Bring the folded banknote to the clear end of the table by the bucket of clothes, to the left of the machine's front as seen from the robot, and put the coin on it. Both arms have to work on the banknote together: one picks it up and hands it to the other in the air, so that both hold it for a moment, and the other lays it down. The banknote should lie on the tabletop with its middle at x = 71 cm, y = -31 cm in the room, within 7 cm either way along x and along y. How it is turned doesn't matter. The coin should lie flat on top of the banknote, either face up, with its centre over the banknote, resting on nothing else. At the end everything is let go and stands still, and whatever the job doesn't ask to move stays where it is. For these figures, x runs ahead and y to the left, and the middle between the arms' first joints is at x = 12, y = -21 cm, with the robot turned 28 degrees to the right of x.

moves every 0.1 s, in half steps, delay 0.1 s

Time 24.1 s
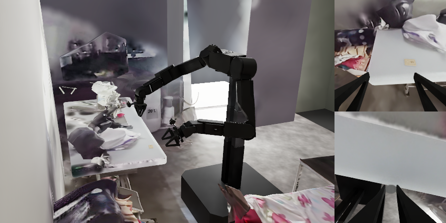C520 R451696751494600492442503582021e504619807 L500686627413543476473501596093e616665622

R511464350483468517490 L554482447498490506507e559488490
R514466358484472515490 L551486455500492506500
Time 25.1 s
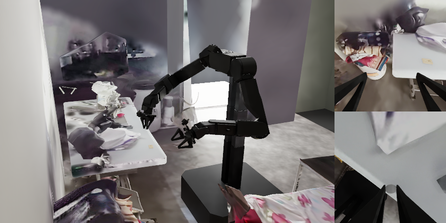C520 R467694690486595472415503553021e499630776 L512681614413537468465500594099e630661619

R516482376490486509490 L504506500
R514480375491486512490 L504504500
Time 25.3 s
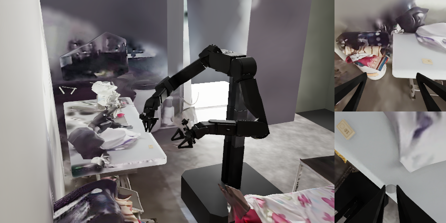C520 R472695675487594468412504547021e499633765 L512681614413538468465500594099e630661619

R513474374492486510490 L504504500
R510474380492486510490
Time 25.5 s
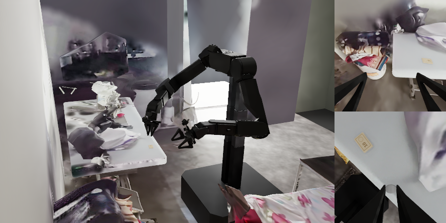C520 R476695663487593464409503541021e500633755 L513681614413538468465500594099e630661619

R503476401494488511490e510492416
R498480420495492509490e511492430
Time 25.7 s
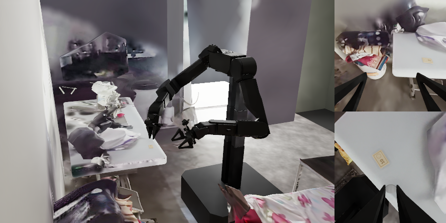C520 R478695655486592462407501537021e500633748 L513681614413538468465500594099e630661619

R490480445495498502490
R486480463497500503490
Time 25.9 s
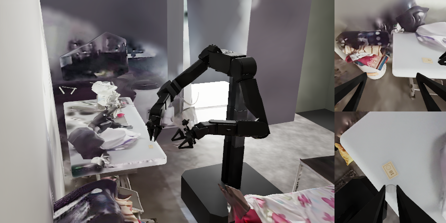C520 R480695648487591461406500533021e502633742 L513681614413538468465500594099e630661619

R478478479
R478474485
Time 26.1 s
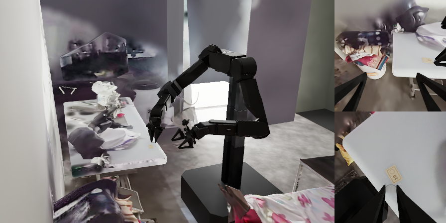C520 R481696646487591461406501533021e503634740 L513681614413538468465500594099e630661619

R479470488
R479468488
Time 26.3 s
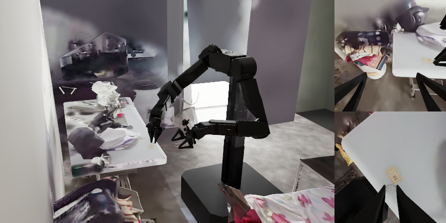C520 R481696646487591461406501533021e503633739 L513681614413538468465500594099e630661619

R479468488
R485476490
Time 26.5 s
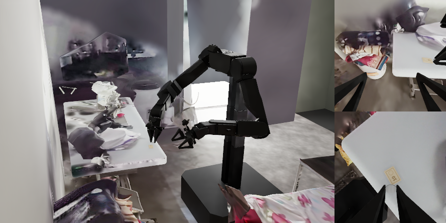C520 R479694645485591460406500533021e502632739 L513681614413538468465500594099e630661619

R494490493
hold
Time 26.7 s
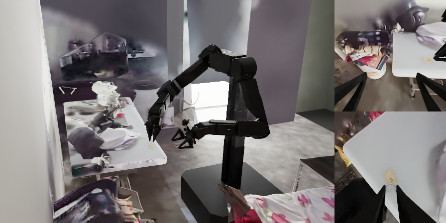C520 R478693645485590460406499533021e502632739 L513681614413538468465500594099e630661619

hold
hold
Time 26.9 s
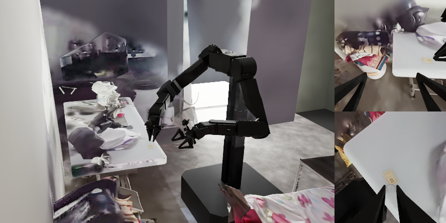C520 R478693645485590460406499534021e502632738 L513681614413538468465500594099e630661619

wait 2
R499500491
R497500484
R499502478
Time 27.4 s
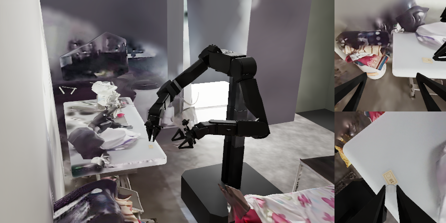C520 R478693644485590460406500534021e502631738 L513681614413538468465500594099e630661619

R497504480
R496504492
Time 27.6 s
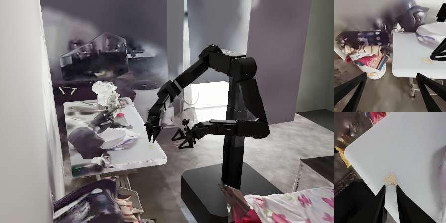C520 R478693641485590459406500533021e503631735 L513681614413538468465500594099e630661619

R496510500
R497512503
